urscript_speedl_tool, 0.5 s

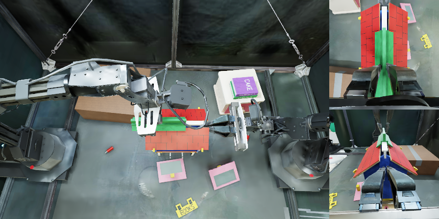R 125 596 217, -100 0 0, 0 0 100, 0. L -25 536 216, 30 95 -1, 0 -1 -100, 7. Camera 792, -1 91 42, 100 1 0

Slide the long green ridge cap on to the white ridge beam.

speedl(in_tool([0.000, 0.000, 0.000, 0.00, 0.00, 0.00]), a=5) # right
rq_move(255) # right
speedl(in_tool([0.026, -0.001, 0.008, 0.00, 0.00, 0.00]), a=5) # left
rq_move(254) # left
